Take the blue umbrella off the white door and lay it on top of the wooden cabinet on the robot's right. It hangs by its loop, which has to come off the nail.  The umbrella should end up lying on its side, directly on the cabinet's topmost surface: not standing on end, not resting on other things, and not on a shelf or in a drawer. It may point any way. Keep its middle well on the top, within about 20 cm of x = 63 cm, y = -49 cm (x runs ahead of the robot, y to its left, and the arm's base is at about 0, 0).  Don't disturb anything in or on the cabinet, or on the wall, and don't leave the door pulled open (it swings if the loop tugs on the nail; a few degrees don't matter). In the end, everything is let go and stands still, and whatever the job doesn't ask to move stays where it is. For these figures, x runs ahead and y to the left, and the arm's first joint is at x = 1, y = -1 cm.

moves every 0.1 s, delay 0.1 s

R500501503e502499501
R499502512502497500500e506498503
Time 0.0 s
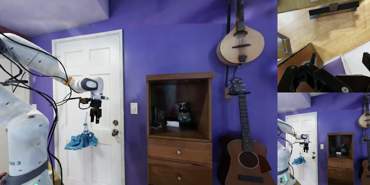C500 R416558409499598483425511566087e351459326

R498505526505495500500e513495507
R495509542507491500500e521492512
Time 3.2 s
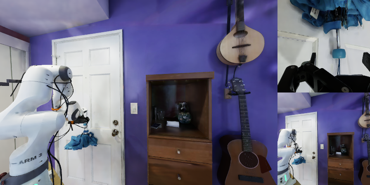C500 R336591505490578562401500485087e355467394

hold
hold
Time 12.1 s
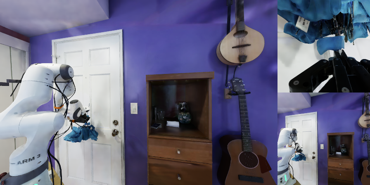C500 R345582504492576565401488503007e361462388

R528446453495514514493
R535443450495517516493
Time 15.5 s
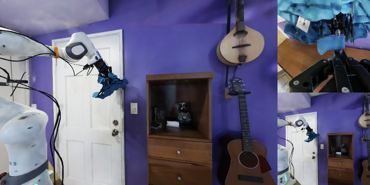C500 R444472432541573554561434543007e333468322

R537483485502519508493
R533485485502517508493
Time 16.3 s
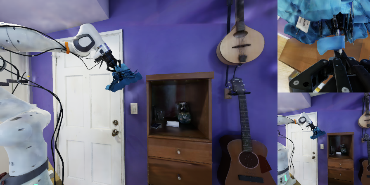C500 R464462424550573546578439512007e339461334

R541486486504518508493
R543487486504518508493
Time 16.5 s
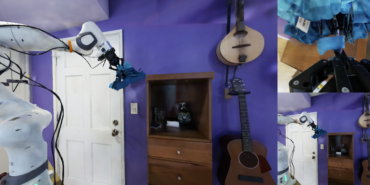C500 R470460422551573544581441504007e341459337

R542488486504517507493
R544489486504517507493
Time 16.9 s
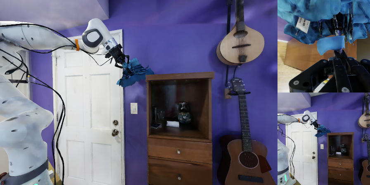C500 R483456418554574540583446486007e348456342

R546491487505517508493
R548492487505517508493
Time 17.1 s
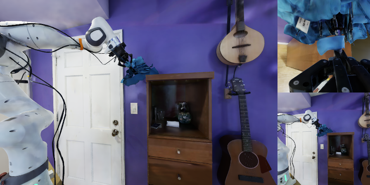C500 R489455416555574539583449478007e352455345

R548493488505517507493
R549495488506517508493
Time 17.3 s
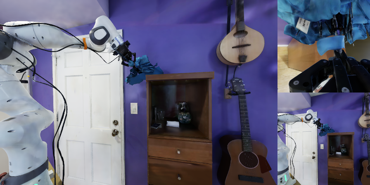C500 R496454414556574537582453469007e357454347

R550496489506517508493
R551497489506517508493
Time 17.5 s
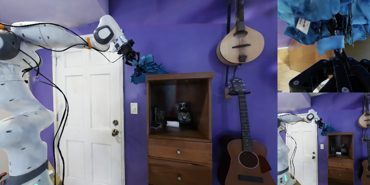C500 R503454412557574535581456461007e362453349

R538498492504512506493
R538500493503512506493
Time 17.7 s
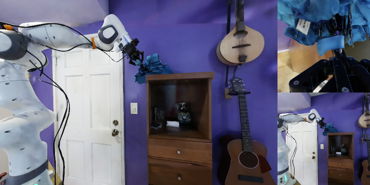C500 R510454411557575533579460454007e368453351

R539501492503513507493
R543502491504514508493
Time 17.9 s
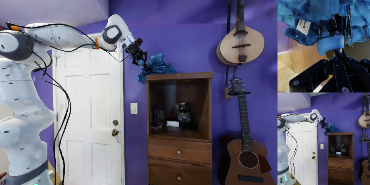C500 R515455410557576531577463449007e373453352

R536501493503511507493
R539506493502510506493
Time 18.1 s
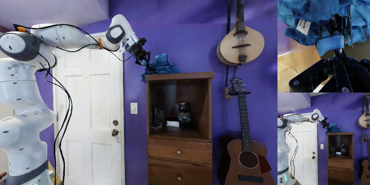C500 R520456409557577530575467443007e378453354

R541509493501509506493
R544512492501509507493
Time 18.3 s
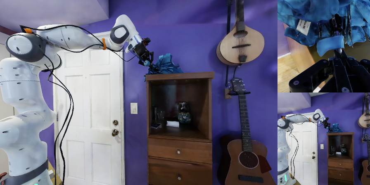C500 R526457408556578528573469440007e383454355

R536509493500507506493
R533512494500505505493
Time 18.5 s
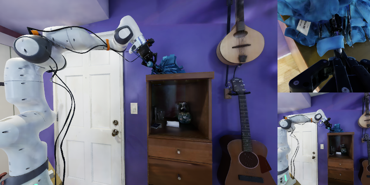C500 R531460406555579527572471437007e389455357

R528512496499504504493
R524513496499503503493
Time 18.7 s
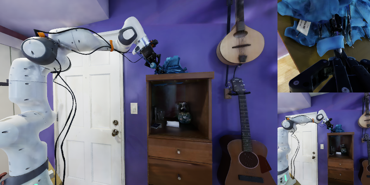C500 R536462406554580526572472436007e393456358

R521512496499503503493
R517511496499502503493
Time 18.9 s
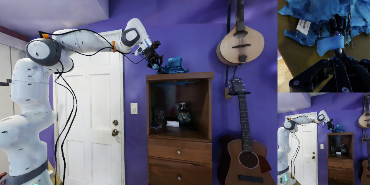C500 R539464406554580525571473435007e396457358

R515511495499502503493
R512510495499502503493
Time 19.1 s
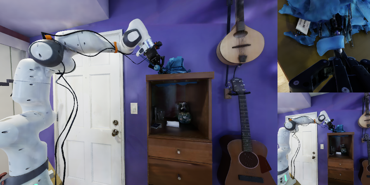C500 R541465406554581525571473435007e398458359

R508508496499502503493
R505509497
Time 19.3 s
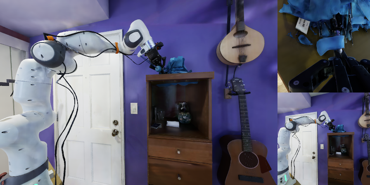C500 R543466405554581525571473435007e399458359

R502510497
R501511497
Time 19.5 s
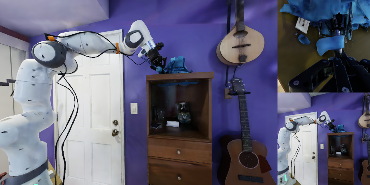C500 R543467405553581525571473435007e400459359

R501513497
R500512497
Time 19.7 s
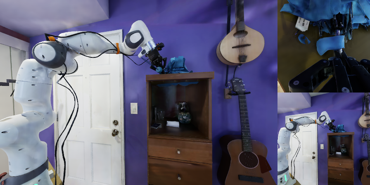C500 R543468405553581525571473435007e400459359

R500511497
R500509498
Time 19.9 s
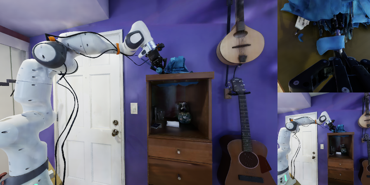C500 R543468405553581524571474435007e400459359

R500508498
R500507498
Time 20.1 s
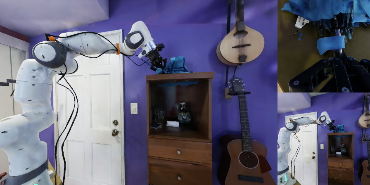C500 R543469405553582524571474435007e400459359

R500506498
R500504498
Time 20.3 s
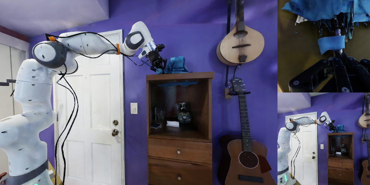C500 R543470405552582524571474434007e400459359

R500502498
hold
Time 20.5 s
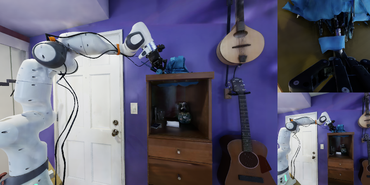C500 R543470405552582524571474434007e400459359

hold
hold
hold
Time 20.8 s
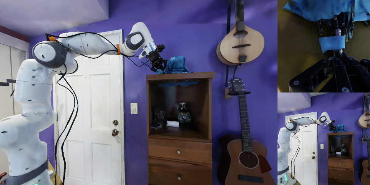C500 R544470404552582523571474434007e400459359

hold
R499499501500500500522
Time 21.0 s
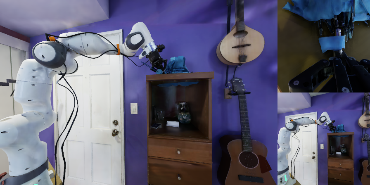C500 R544470404552582523571474434007e400459359

R499499501500500500522
R499500501500500500521
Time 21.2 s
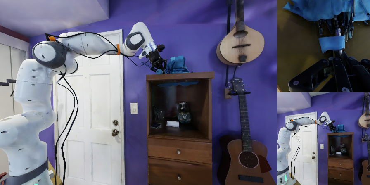C500 R544470404553582523570474434017e400459359

R498501502500499500512
R497502502
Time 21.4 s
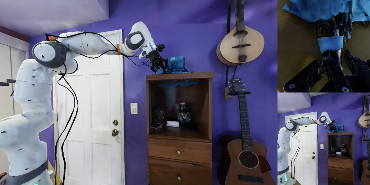C500 R544470404553582523570473434029e400459359

R497502502
R497502501
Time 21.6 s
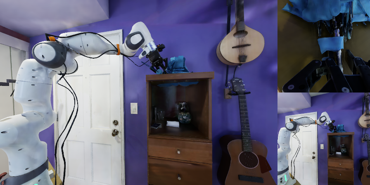C500 R544470404553582523570473434029e400459359

R497502500
R498502500
R498502500
R498502500
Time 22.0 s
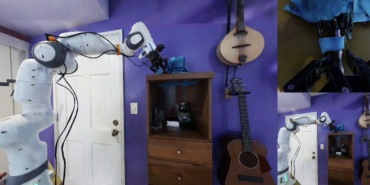C500 R544470405553582523570473434029e400459359

R499502500
R493492497500499501506
R487482494500499501506
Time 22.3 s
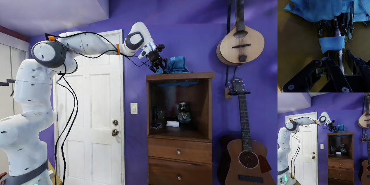C500 R543470405553582523570473434030e400458359

R475463489500499501540
R466444484500500500535
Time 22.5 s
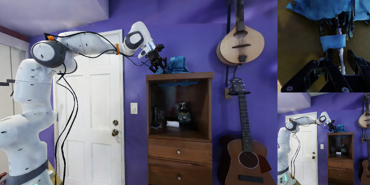C500 R541468404551583523571474434038e398458359

R460429480501500499540
R459423478501500498540
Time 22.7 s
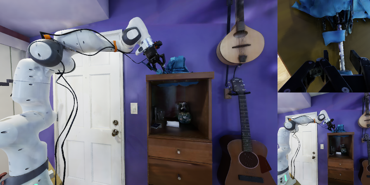C500 R534460402551583523571474435055e395457358

R472443483501500499532
R488465490501500499524
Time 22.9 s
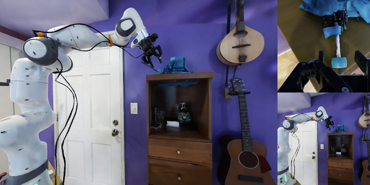C500 R527450398552582523571473434072e393456357

R501484496501500499515
R508493499501500500507
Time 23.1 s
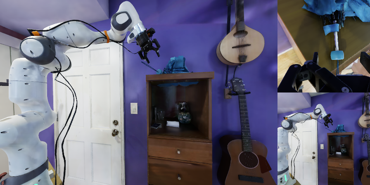C500 R525447398552582523571473435088e392456356

R509495499
R508493499
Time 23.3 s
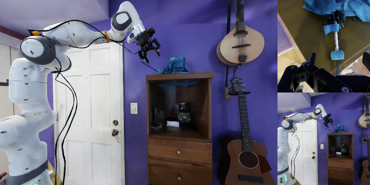C500 R526448398551583522571474435088e392456357

R507490500
R505488501
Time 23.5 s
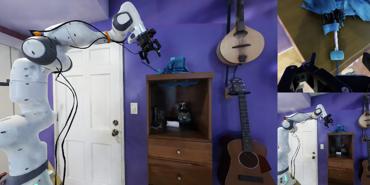C500 R527448397551583522571474434088e394456357

R502489501
R500492501
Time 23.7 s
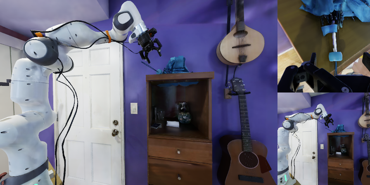C500 R528447397552583523571474434088e395457357

R499495501
hold
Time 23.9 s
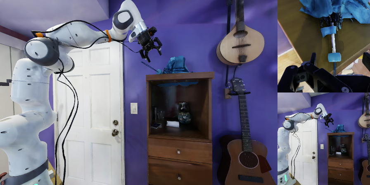C500 R528445397552582523570474434088e396457357

hold
R500502500
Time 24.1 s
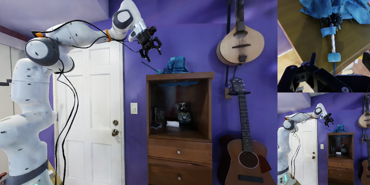C500 R528445397552582523570474434088e396457357

R500502500
hold
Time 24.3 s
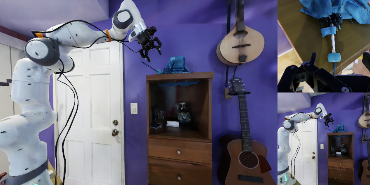C500 R528445397552582523571474434088e396457357

hold
hold
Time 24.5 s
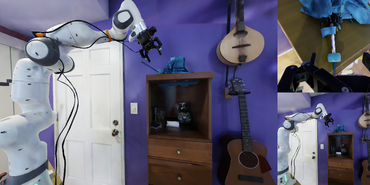C500 R528446397552582523571474434088e396457357

hold
hold
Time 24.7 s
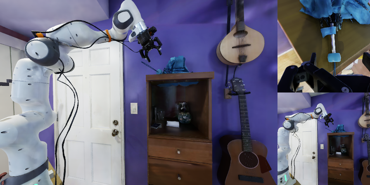C500 R528446397552582523571474434088e396457357

hold
hold
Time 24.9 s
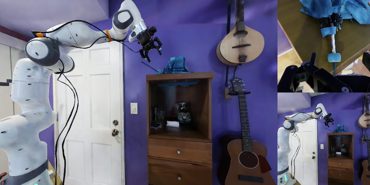C500 R528446397552582523571474434088e396457357

hold
hold
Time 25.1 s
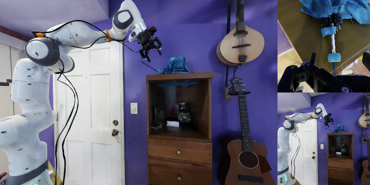C500 R528446397552582523571474434088e396457357

hold
hold
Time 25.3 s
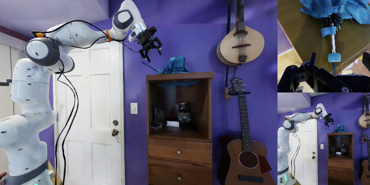C500 R528446397552582523571474434088e396457357

hold
hold
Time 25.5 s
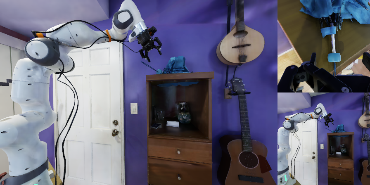C500 R528446397552582523571474434088e396457357

done
